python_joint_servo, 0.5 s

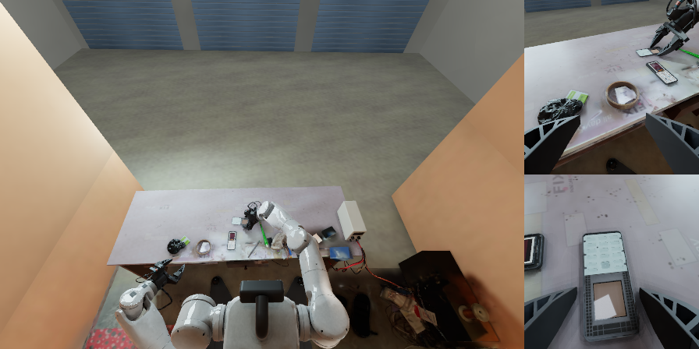R joints -13 -92 -43 -32 84 7 39, 549 94 11, 13 61 -78, 98 -21 0, 67. L joints 122 -79 -153 -120 1 29 -83, 255 420 146, 76 -30 -58, -37 -93 0, 80. Camera -43 8 1246, 62 -1 -78, 0 -100 1
right.servo_j([-0.234, -1.606, -0.746, -0.559, 1.473, 0.116, 0.680])
right.gripper.move(0.067)
left.servo_j([2.133, -1.379, -2.677, -2.086, 0.020, 0.499, -1.441])
left.gripper.move(0.080)

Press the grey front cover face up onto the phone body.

right.servo_j([-0.224, -1.600, -0.747, -0.573, 1.469, 0.112, 0.674])
right.gripper.move(0.011)
